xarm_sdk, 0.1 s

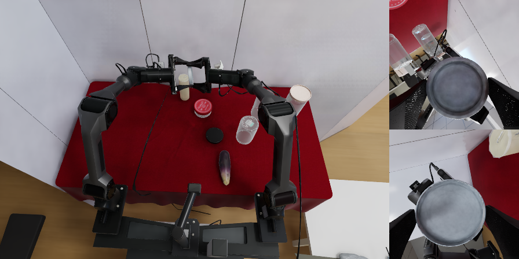R 477 14 267, 19 97 -16, -21 -12 -97, 98. L 481 27 263, 28 -93 -23, 84 12 53, 88. Camera -195 -33 976, 50 3 -87, 5 -100 0
right.set_servo_cartesian([477.2, 13.8, 266.8, -99.4, 10.4, -12.9])
right.set_gripper_position(836)
left.set_servo_cartesian([481.2, 26.7, 263.4, 113.3, 54.8, 36.1])
left.set_gripper_position(750)

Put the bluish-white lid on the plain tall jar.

right.set_servo_cartesian([479.9, 12.8, 265.7, -99.7, 10.9, -13.9])
right.set_gripper_position(850)
left.set_servo_cartesian([481.3, 26.6, 263.5, 113.3, 54.8, 36.1])
left.set_gripper_position(641)
